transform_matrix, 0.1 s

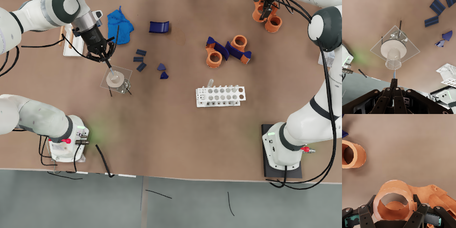R 658 -442 101, -2 0 -100, 100 -1 -2, 78. L 257 295 254, -49 -32 -81, 55 -83 0, 0. Camera -185 8 1154, 25 1 -97, 3 -100 -1
right matrix: 0.007 1.000 -0.016 0.658 1.000 -0.007 -0.003 -0.442 -0.003 -0.016 -1.000 0.101; gripper: 0.078
left matrix: 0.675 0.551 -0.490 0.257 0.449 -0.834 -0.319 0.295 -0.585 -0.005 -0.811 0.254; gripper: 0.000

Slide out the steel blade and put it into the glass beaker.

right matrix: 0.015 1.000 -0.016 0.662 1.000 -0.015 -0.003 -0.447 -0.003 -0.016 -1.000 0.099; gripper: 0.039
left matrix: 0.686 0.538 -0.490 0.253 0.440 -0.843 -0.310 0.300 -0.580 -0.003 -0.815 0.254
